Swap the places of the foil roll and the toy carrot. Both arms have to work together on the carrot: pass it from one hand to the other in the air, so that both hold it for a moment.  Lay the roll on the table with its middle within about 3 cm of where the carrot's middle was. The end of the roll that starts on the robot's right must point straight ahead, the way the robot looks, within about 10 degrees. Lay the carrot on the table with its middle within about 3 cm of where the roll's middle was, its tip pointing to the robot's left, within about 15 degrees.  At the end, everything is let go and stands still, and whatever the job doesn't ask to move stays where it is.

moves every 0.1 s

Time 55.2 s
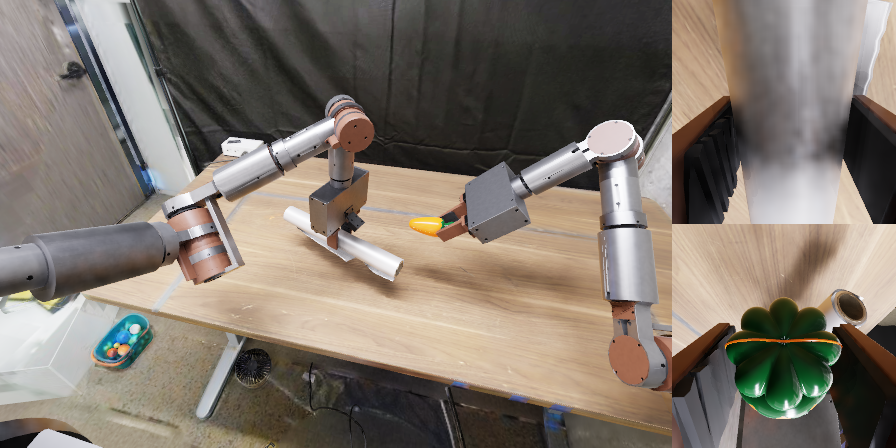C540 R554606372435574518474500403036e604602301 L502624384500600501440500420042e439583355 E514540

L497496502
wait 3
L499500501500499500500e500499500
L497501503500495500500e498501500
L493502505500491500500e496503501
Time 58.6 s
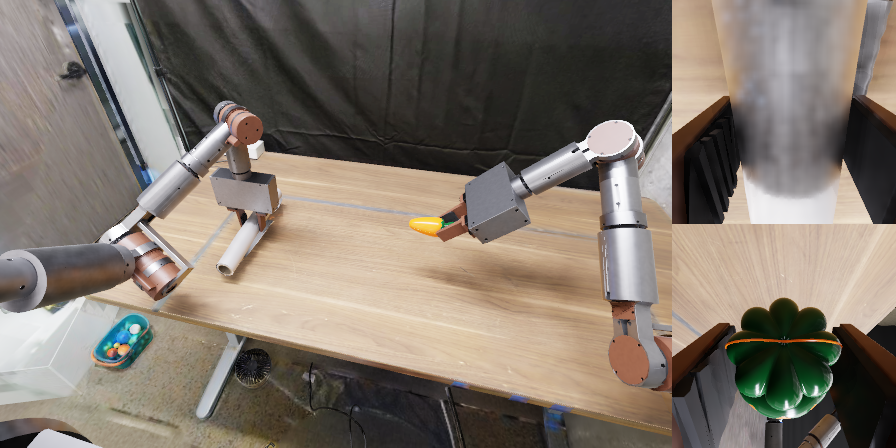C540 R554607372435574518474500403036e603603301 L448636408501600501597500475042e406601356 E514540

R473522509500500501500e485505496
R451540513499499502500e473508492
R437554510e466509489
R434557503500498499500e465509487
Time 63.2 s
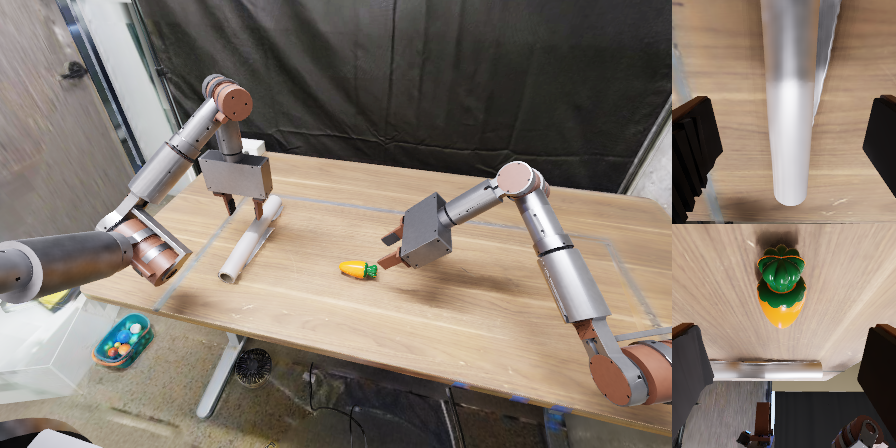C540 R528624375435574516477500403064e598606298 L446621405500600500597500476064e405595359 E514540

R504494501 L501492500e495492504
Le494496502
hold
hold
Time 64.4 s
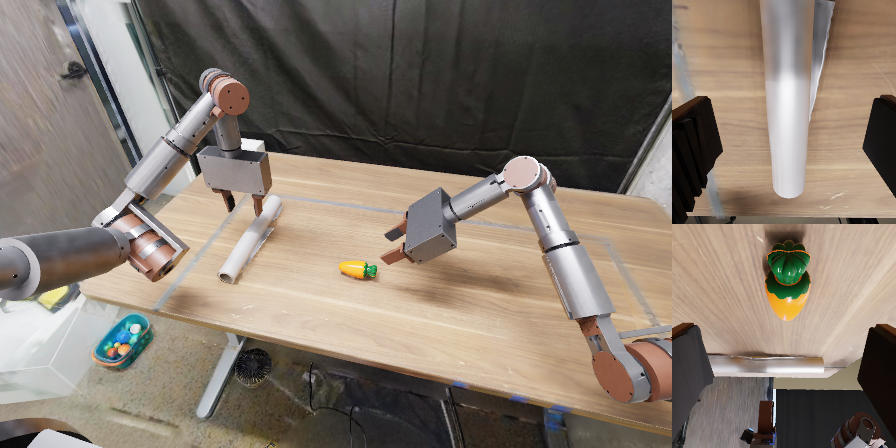C540 R529623375435574516477501403064e598605299 L447620405500600500597500476064e404593360 E514540

hold
hold
hold
hold
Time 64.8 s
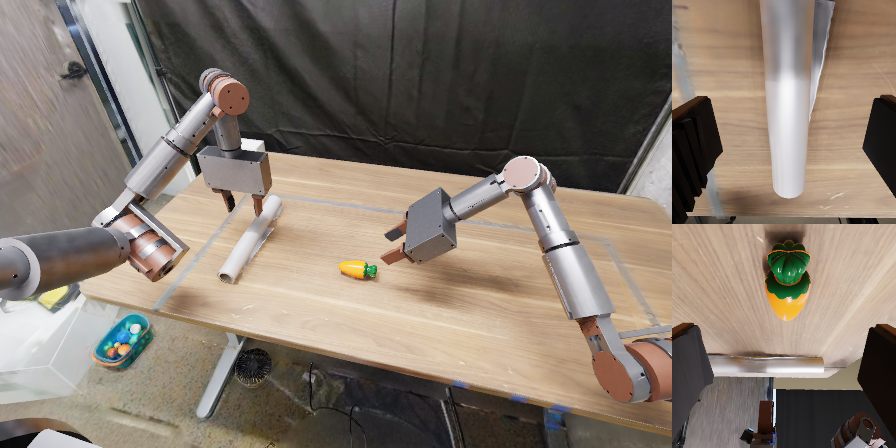C540 R529623375435574516477501403064e598605299 L447620405500600500597500476064e404593360 E514540

done
